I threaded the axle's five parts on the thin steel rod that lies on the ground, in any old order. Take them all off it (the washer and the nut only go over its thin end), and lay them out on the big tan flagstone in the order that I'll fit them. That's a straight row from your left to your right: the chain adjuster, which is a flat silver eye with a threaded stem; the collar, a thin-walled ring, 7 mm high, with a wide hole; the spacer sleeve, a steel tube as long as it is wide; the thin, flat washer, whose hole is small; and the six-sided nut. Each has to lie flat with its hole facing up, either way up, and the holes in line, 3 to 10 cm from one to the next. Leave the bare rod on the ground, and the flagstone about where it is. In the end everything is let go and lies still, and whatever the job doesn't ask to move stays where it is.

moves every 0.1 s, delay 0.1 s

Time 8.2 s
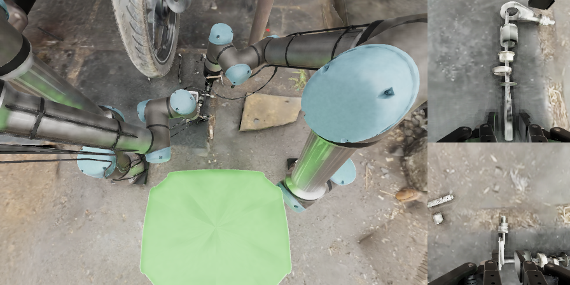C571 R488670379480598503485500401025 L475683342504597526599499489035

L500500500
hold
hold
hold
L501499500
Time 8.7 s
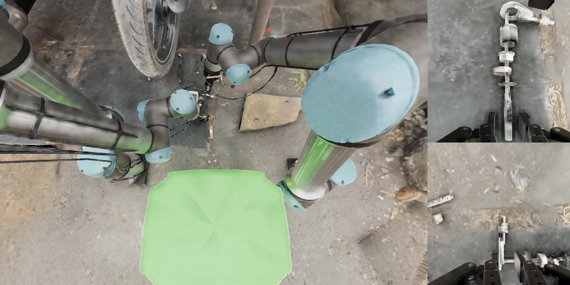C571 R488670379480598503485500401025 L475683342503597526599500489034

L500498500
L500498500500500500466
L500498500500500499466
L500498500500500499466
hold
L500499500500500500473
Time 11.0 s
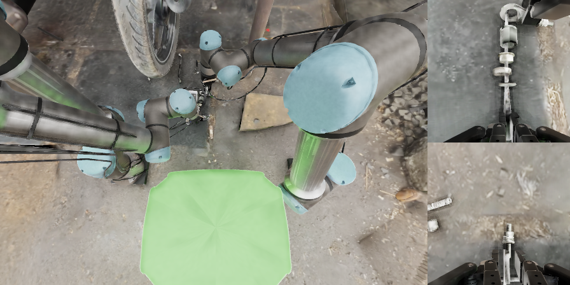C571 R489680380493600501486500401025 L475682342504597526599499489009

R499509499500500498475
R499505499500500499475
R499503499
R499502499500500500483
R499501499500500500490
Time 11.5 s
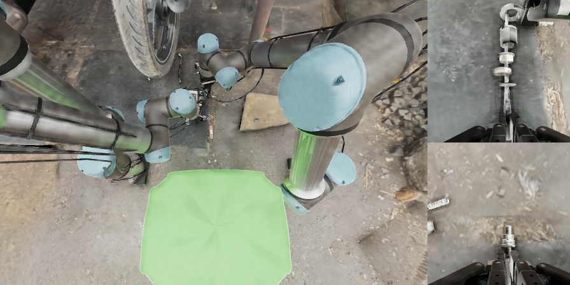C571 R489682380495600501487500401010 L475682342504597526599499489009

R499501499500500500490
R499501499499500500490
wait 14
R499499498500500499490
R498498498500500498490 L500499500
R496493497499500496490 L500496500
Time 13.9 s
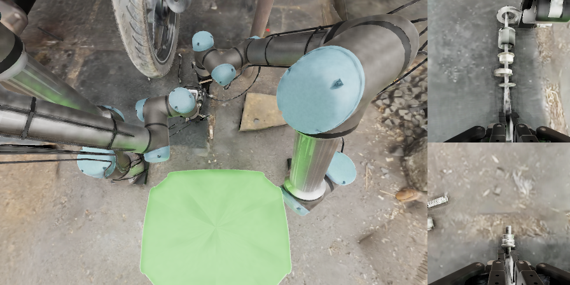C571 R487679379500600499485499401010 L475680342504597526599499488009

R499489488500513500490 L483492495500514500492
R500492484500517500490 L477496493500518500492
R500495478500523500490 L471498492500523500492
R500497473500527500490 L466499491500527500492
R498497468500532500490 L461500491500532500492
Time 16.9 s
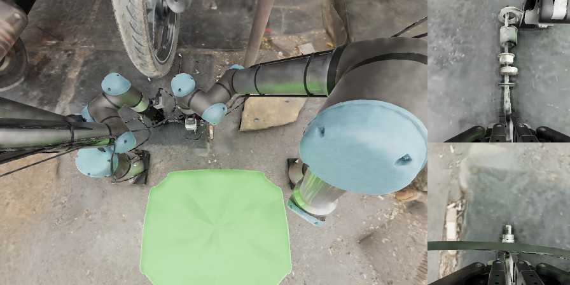C571 R474681335500600500400500493010 L435682339526597501509499400009

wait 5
R505500501
R511500501
R523499502
R533498504
R540490504
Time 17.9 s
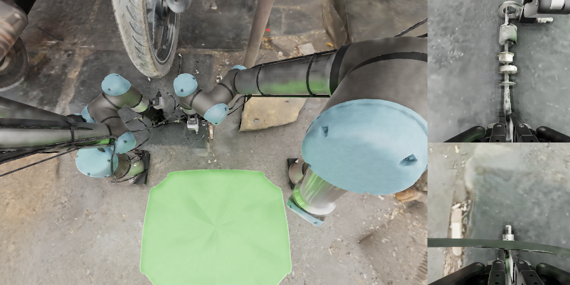C571 R477681335500600500400500493010 L435682339526597501509499400009

R544481505
R539476504
R533474504
R523480502
R514486502
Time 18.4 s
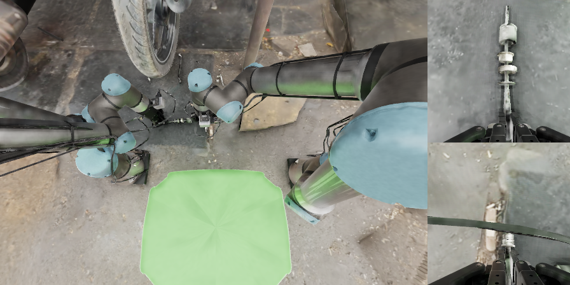C571 R488676336500600500400500493010 L435682339526597501509499400009

R508492501
R503496501
R501498500
hold
hold
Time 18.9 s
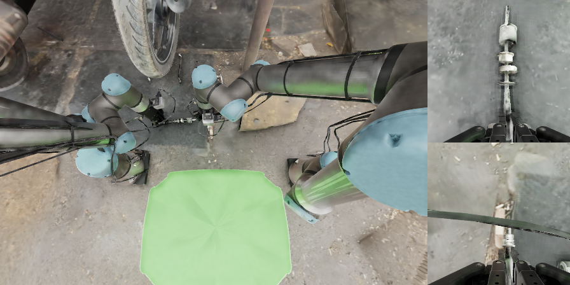C571 R491674336500600500400500493010 L435682339526597501509499400009

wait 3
R507498502500500504490
R515495505500501507490
R536490511499502517490
R555484517499503526490
R573482521499503535490
R585480524499504541490
R589484525500504543490
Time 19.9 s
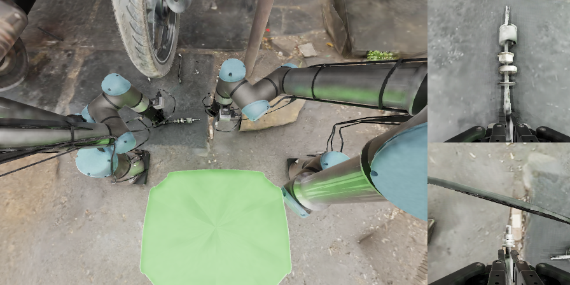C571 R506670341477597498403477496010 L435682339526597501509499400009

R590487525501505544490
R586494524501505542490
R583499524501505541490
R572508521501505536490
R562516519502505531490
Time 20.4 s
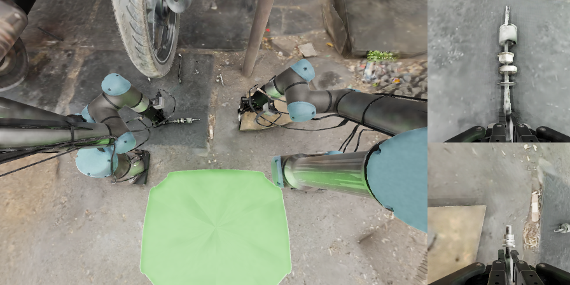C571 R531668347441581498419441500010 L435682339526597501509499400009

R544521514502504523490
R529525510501503516490
R517521506501502509490
R509516503500501505490
R504509502500500502514
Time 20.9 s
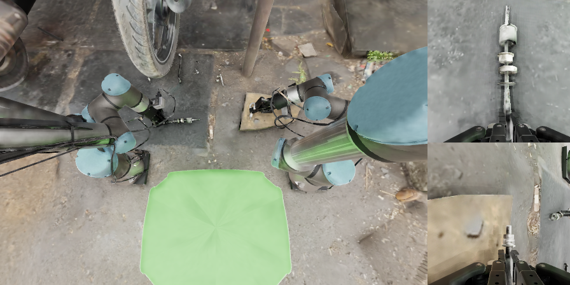C571 R544674351424565502435424502010 L435682339526597501509499400009

R500504501500500501513
R502500500500500501513
R504497500500500501513
R510496500500500501512
R516495500
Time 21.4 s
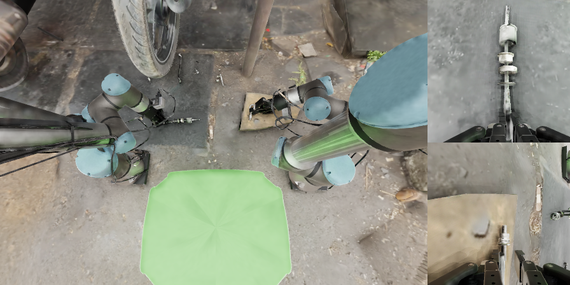C571 R545675351423564501436423502023 L435682339526597501509499400009

R518495501
R517495501
R513496501
R508498501
R505499501
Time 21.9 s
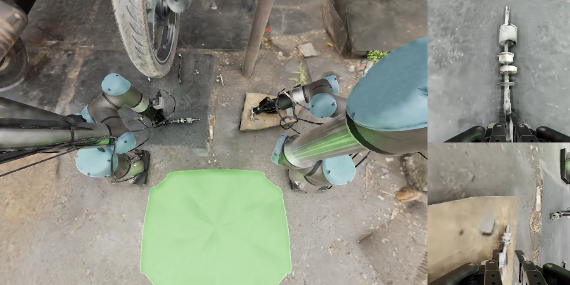C571 R549674351423564501436423502023 L435682339526597501509499400009

R503499501
R502499501
R501499501
hold
hold
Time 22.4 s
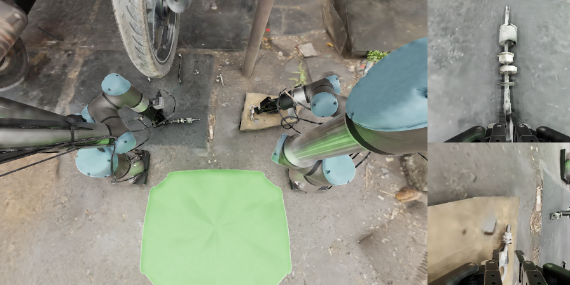C571 R550673351423564501436423502023 L435682339526597501509499400009

hold
R499496501
R498491500
R492481499498502499500
R485471498496504499500
R470469496490509499519
R457470494484513498519
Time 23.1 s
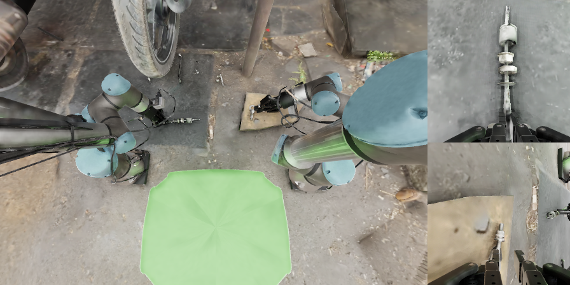C571 R548670351424564502436424504023 L435682339526597501509499400009

R444475492478518498519
R434480491474521498519
R429485490472523498512
R427489490471524498500
R424494489470525497500
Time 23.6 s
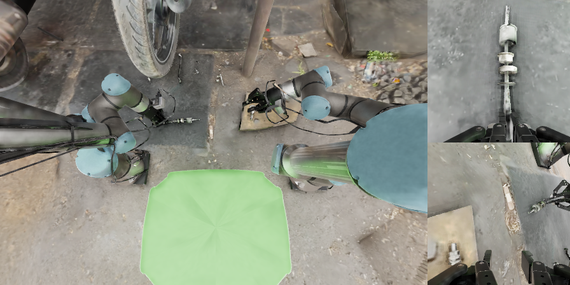C571 R530662349426567501438430536042 L435682339526597501509499400009

R422498489469526497500
R420503488468527497500
R418507488467528497500
R416512487466529497500
R415515487466529497500
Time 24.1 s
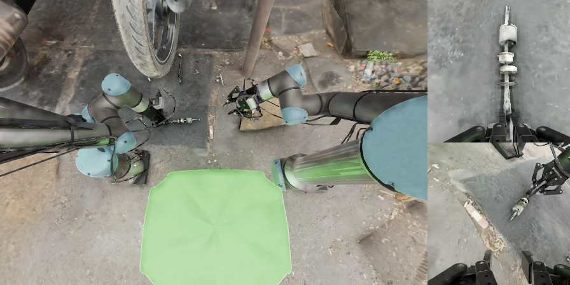C571 R507662347428569499451450571042 L435682339526597501509499400009

R414519487465530497500
R413522487465530497500
R415524487466529497500
R417525487467528497500
R432522488473522497500
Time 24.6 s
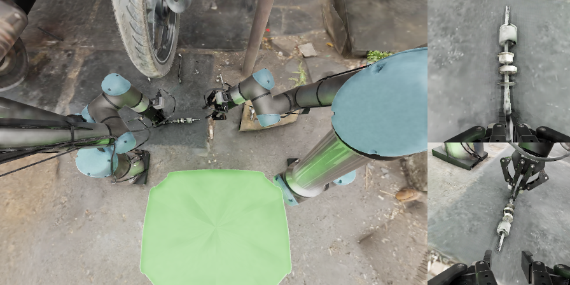C571 R482668344429571496476482595042 L435682339526597501509499400009

R447518490479517498500
R466512493486511499500
R480508495491507499500
R489505497495504500500
R495503498498502500500
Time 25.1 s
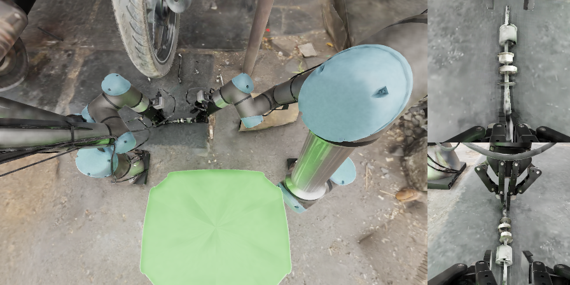C571 R469672342430571493490499599042 L435682339526597501509499400009

R497502498
R499502498
R499501498
hold
hold
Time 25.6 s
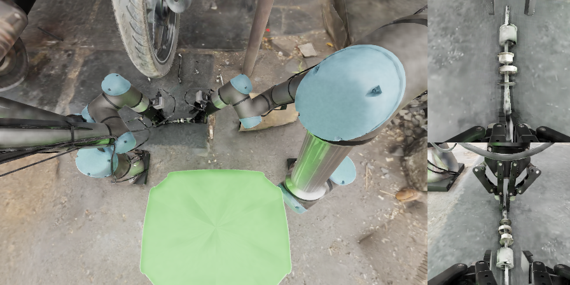C571 R468672341429571494491500600042 L435682339526597501509499400009

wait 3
R499504500
R496507500
R491515500
R486522500
R486523501
R487523501
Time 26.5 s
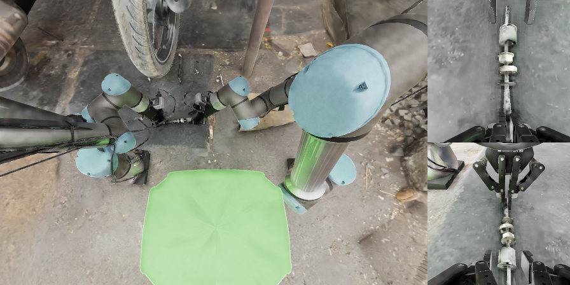C571 R467676341430571493491500600042 L435682339526597501509499400009

R490518501
R493514501
R496508501500500500460
R497504501500500500460
R498502501500500500460
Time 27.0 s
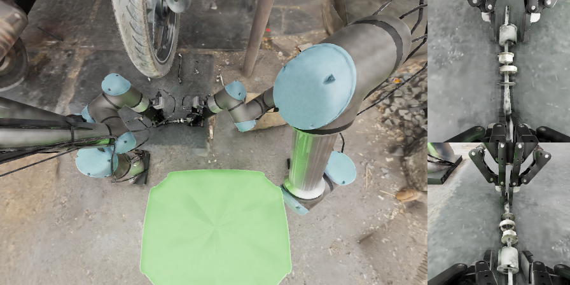C571 R464681341430571493491500600042 L435682339526597501509499400009

hold
R499500501500500500466
R500500501500500500475
R500500500499500500475
R500500500499500500475
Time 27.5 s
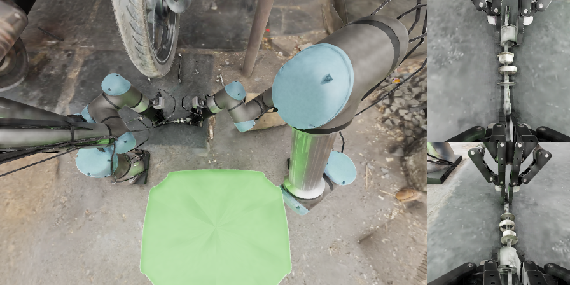C571 R464681341430571493490500600025 L435682339526597501509499400009

hold
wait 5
R505499501
R509499502
R524498503
R537498503
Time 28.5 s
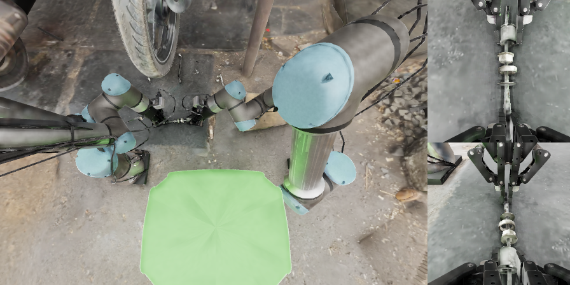C571 R465681341430571493491501600025 L435682339526597501509499400009

R549498504
R555498504
R558490505
R559482505
R551476504
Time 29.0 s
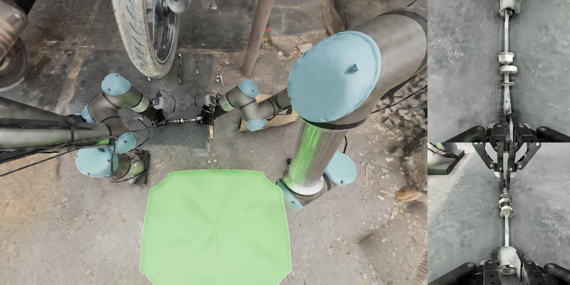C571 R479681343430571493491501600025 L435682339526597501509499400009

R543472503
R529478501
R518484500
R509490500
R504495500
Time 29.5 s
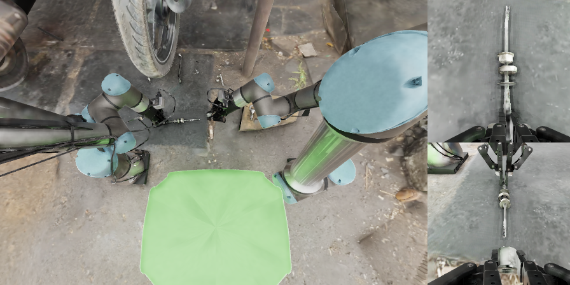C571 R491674344430571493491501600025 L435682339526597501509499400009

R502497500
R501498499
hold
hold
hold
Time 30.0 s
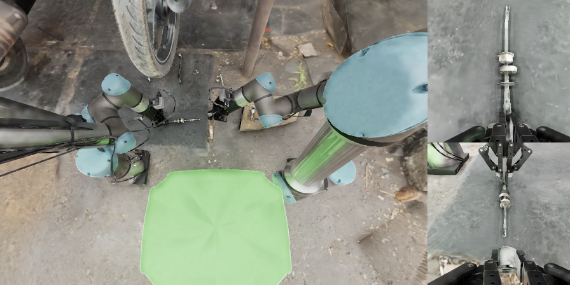C571 R491673344430571493490501600025 L435682339526597501509499400009

hold
R505499501501500497490
R510498503501500494490
R528494506502500484490
R544490509503500475490
R559487512504499466490
R570484513504499461490
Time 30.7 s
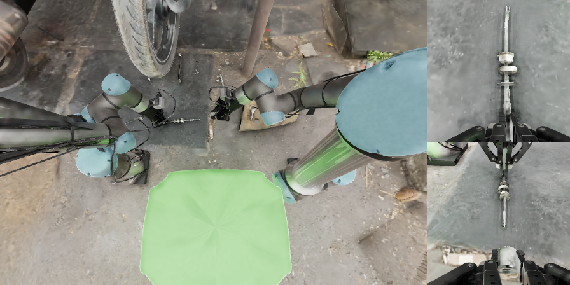C571 R497672345438578494491500600025 L435682339526597501509499400009

R577483513505499457490
R581483514505499454490
R582484514505499454490
R582485515505499454490
R580487515505499455490
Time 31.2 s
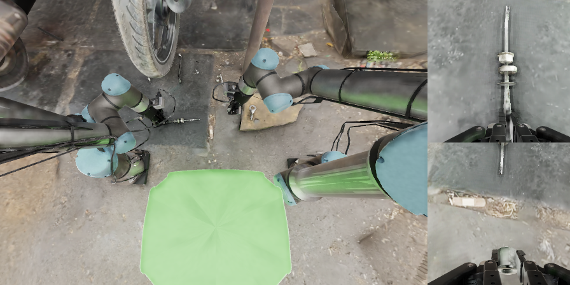C571 R522668349482598498490500599025 L435682339526597501509499400009

R578489515505499457490
R575492515505499458490
R573495515505499459490
R572499514505499459490
R572502514505499459490
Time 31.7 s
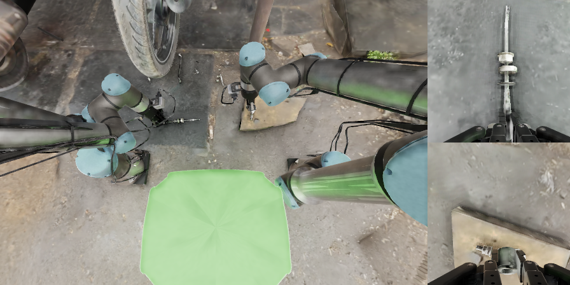C571 R543666353522597502489500599025 L435682339526597501509499400009

R571506514505499459490
R571509515505499460490
R560516513504499466490
R550522510503499471490
R534526506502500480490
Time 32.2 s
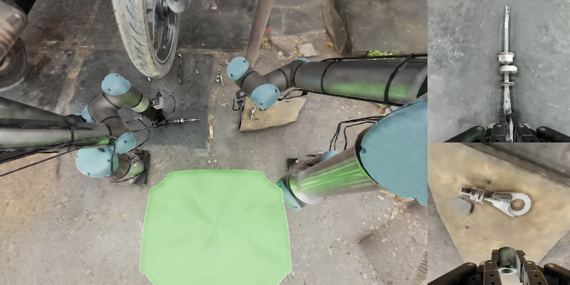C571 R566669357562578507488500599025 L435682339526597501509499400009

R522529504501500487490
R512524502501500493490
R506518501500500496490
R503512501500500498517
R502507501500500499517
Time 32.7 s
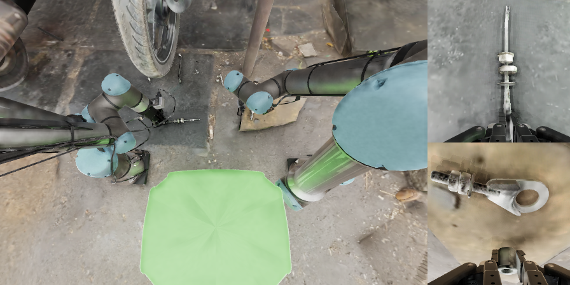C571 R571675358570571508488500599025 L435682339526597501509499400009

R501504501500500499517
R501502500500500499517
R501501500500500499517
hold
hold
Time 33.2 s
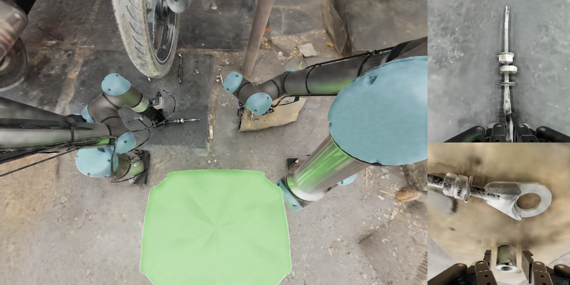C571 R571677358571570508488500599042 L435682339526597501509499400009

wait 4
R498495500
R497490500
R489479499500500504500
R481469498500500506500
R460467495499500515500
R441469492498500523500
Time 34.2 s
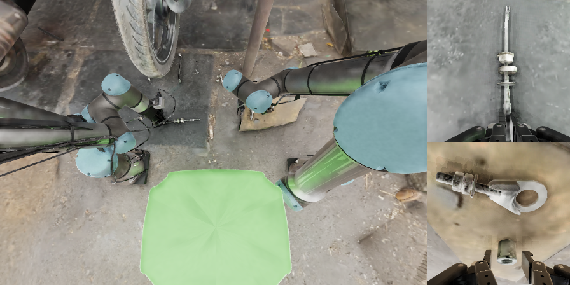C571 R569673358569572508488501599042 L435682339526597501509499400009

R422474489497500531500
R408478487496500537500
R401483486496500539500
R398486485496500541500
R396490485496500541500
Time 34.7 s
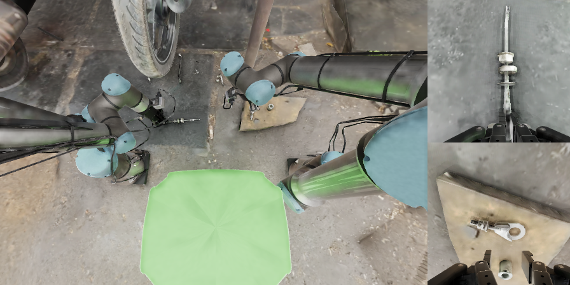C571 R547666354544590505489500599042 L435682339526597501509499400009

R395493485496500542500
R392498485496500543500
R389501485496500545500
R387504484496500546500
R385509482495500547500
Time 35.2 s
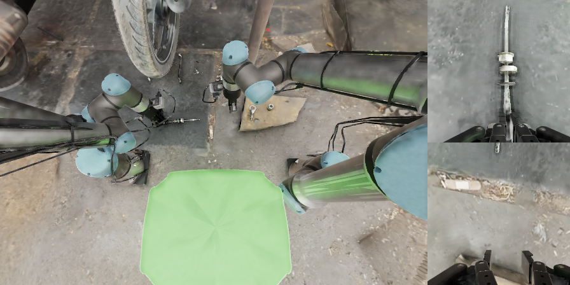C571 R515665350501600501489500599042 L435682339526597501509499400009

R384511482495500547500
R384513482495500548500
R387515482495500546500
R391516482495500545500
R412513484496500537500
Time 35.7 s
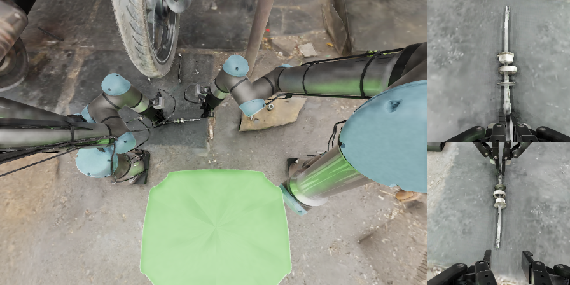C571 R476670345450586496491499600042 L435682339526597501509499400009

R431511486496500529500
R457507489497499519500
R475504493498499511500
R487501497499499506500
R493500499
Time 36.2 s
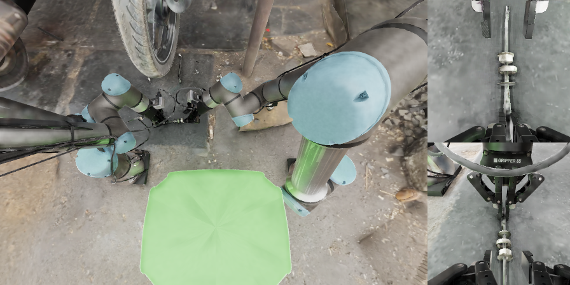C571 R461673342431572493490500600042 L435682339526597501509499400009

R496499500
R498499500
hold
hold
hold
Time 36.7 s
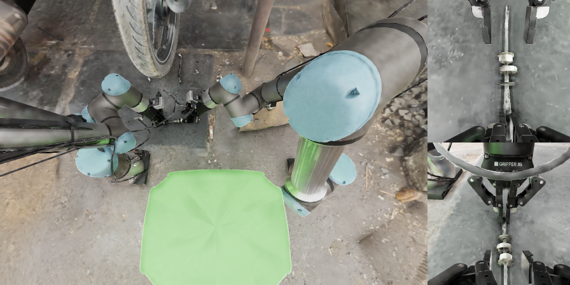C571 R459672341430571493490500599042 L435682339526597501509499400009

hold
R499504500
R497507500
R494515500
R491522500
R491524500
R491524500
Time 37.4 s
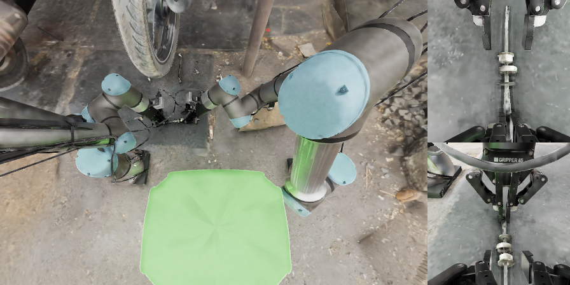C571 R458675341430571493490500599042 L435682339526597501509499400009

R493519500
R496515500
R498510500500501500460
R499506500500501500460
R499503500500501500460
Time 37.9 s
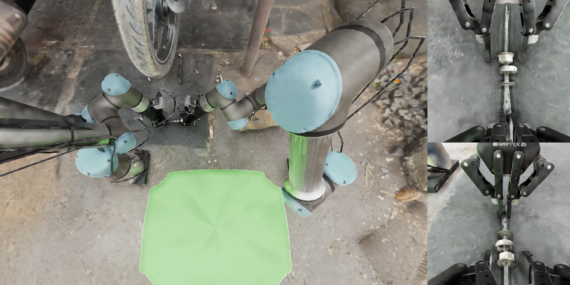C571 R456681341430571493490500600042 L435682339526597501509499400009

hold
R505500500500500500466
R509499501500500500477
R523499502500500499477
R537499503500500499477
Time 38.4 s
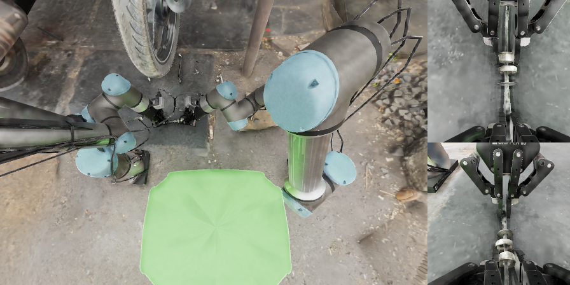C571 R456681341429570493491500600024 L435682339526597501509499400009

R548499504
R556499505
R561499506
R563498506
R563489506
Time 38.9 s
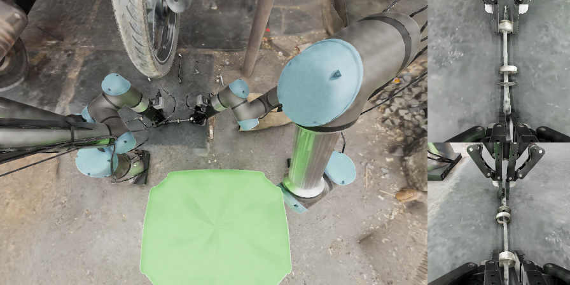C571 R470681343430571493490500600024 L435682339526597501509499400009

R562481506
R552476504
R542474503
R528480501
R517486500
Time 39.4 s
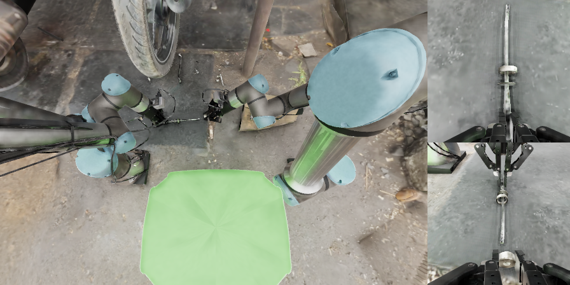C571 R488675345430571493491500600024 L435682339526597501509499400009

R509492500
R505496500
R502498500
hold
hold
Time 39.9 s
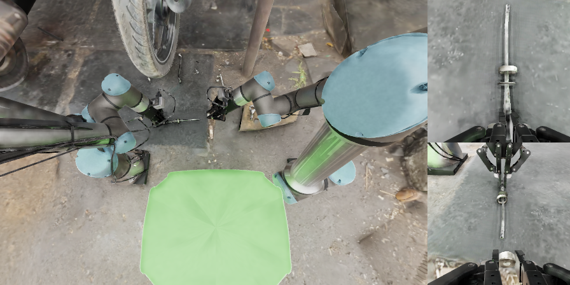C571 R490673345430571493491500600024 L435682339526597501509499400009

R499501500
R498502500
R498502500
R499502500
hold
hold
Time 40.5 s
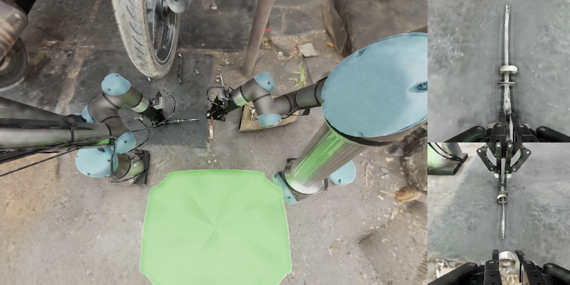C571 R490673345430571493491500600024 L435682339526597501509499400009

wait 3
R507498501501500497490
R515497502501500494490
R538492505502500484490
R559489508503500476490
R578486510504500467490
